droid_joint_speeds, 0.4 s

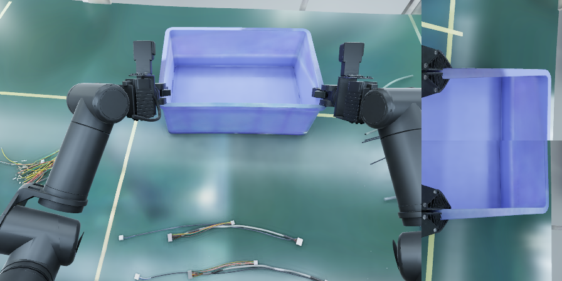R joints -53 -28 26 -64 -52 60 -14, 712 -302 151, 67 5 -74, 4 -100 -2, 4. L joints -49 13 -22 -71 58 62 41, 692 176 151, 67 1 -74, 4 -100 3, 4. Camera 164 -3 834, 47 3 -88, 5 -100 0

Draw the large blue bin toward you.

[0.04, -0.03, -0.10, -0.20, -0.12, 0.16, -0.16, 1.00, 0.03, 0.02, 0.10, -0.16, 0.12, 0.15, 0.16, 1.00]
